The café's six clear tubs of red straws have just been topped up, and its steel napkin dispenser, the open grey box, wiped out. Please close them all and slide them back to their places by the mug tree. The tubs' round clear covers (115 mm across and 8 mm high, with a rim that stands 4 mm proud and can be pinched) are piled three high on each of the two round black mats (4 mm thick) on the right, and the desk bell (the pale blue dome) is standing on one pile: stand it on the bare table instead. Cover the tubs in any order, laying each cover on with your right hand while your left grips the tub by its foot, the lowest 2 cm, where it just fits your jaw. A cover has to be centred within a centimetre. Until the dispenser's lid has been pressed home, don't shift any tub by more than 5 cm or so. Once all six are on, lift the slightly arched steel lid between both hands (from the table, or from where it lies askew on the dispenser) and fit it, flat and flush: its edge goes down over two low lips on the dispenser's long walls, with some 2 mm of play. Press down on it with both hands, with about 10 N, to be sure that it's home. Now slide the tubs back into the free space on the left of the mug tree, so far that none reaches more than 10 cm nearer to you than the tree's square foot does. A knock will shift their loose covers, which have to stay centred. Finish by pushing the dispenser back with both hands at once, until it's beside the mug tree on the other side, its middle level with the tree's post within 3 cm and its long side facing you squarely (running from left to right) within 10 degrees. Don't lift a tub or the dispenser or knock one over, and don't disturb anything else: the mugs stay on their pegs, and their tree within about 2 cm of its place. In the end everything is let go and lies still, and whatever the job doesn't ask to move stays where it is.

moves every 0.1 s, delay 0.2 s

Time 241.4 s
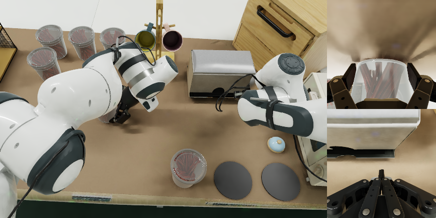C559 R586700382500595531600500501000e597581262 L452714373431572489514499401083e443605293

L469496534500522503490
L469496534500522503490
L468496533500522503490
L468496533500521503490
L468496533500521503490
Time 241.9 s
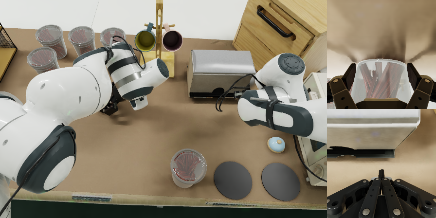C559 R586700382500595531600500501000e597581262 L443714386431572509487500401083e439602293

L468496534500520503490
L469496534500519503490
L467497537500516503490
L467497538500514503490e485502511
L468498537500512503490e487504513
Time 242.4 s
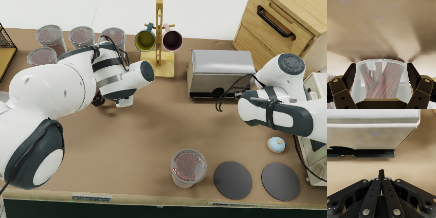C559 R586700382500595531600500501000e597581262 L435714398436572526463500407083e434600293

L471499534500510503490
L480499524500507504490
L484500522500505504490
L487501521500504504490
L487502522500503504490
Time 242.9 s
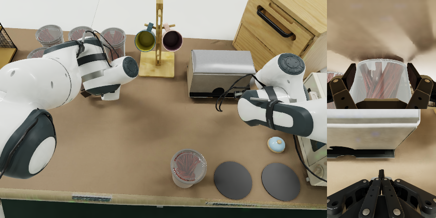C559 R586700382500595531600500501000e597581262 L426713408440572534452501412083e429600295

L487502521500502504490
L486502522500502505490
L487501523500502505490
L487501524501502505490
L487502524501501505490
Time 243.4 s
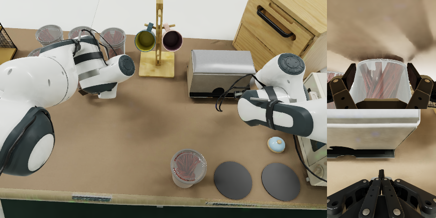C559 R586700382500595531600500501000e597581262 L424713410441573535450500413083e428600296

L487502523501501505490
L487502523500501505490
L489502521500501505490
L490501519501501504490
L491502517501501504490
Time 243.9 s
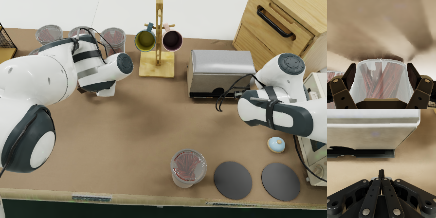C559 R586700382500595531600500501000e597581262 L423713413441573535449500414083e428601297

L492502516501500504490
L491501516500500505490
L491501516500500505490
L492501514500500504490
L494501510500500504490
